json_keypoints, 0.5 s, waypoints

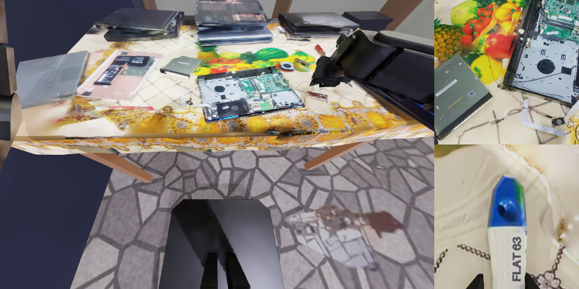R 650 -344 14, 48 -16 -86, -31 -95 0, 25. L 616 219 246, 37 -66 -65, -87 -49 1, 99. Base. Camera 219 27 295, 50 0 -87, 1 -100 0
{"right": {"points": [592.0, -325.2, 116.9, 657.1, -322.7, 13.6, 643.2, -365.8, 13.7]}, "left": {"points": [571.2, 298.7, 323.8, 564.2, 189.7, 246.3, 667.6, 248.6, 245.5]}, "base": [0.0, 0.0, 0.000]}

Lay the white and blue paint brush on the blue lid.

{"right": {"points": [592.1, -330.7, 172.3, 654.5, -335.9, 68.7, 645.1, -364.6, 69.0]}, "left": {"points": [570.9, 298.6, 323.1, 564.3, 189.4, 245.9, 667.7, 248.3, 245.4]}, "base": [-0.1, 0.0, 0.000]}
